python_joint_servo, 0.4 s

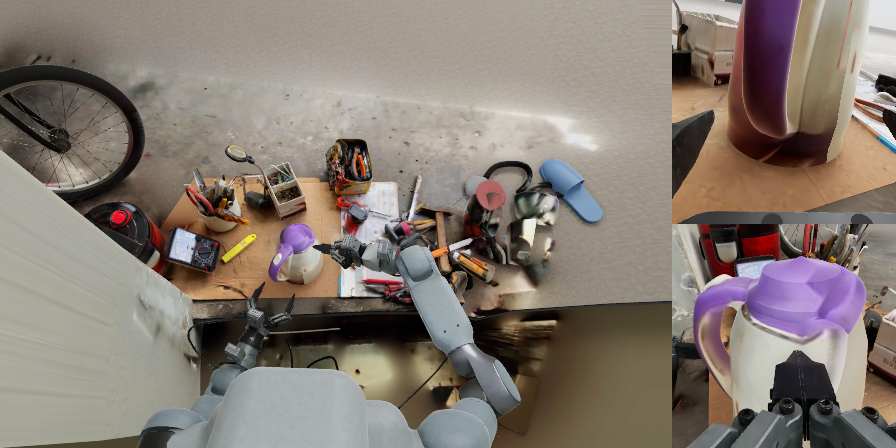R joints -39 64 -6 73 22 2 -53, 514 40 305, 24 94 -26, 97 -24 0, 0. L joints 87 -73 -19 -83 -22 -31 16, 417 144 213, 92 -38 -4, -37 -92 16, 101. Camera 55 -49 1499, 41 2 -91, 3 -100 -1
right.servo_j([-0.687, 1.112, -0.105, 1.270, 0.384, 0.037, -0.929])
right.gripper.move(0.000)
left.servo_j([1.526, -1.267, -0.323, -1.441, -0.386, -0.545, 0.275])
left.gripper.move(0.101)

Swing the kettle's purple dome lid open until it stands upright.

right.servo_j([-0.679, 1.115, -0.106, 1.289, 0.385, 0.010, -0.927])
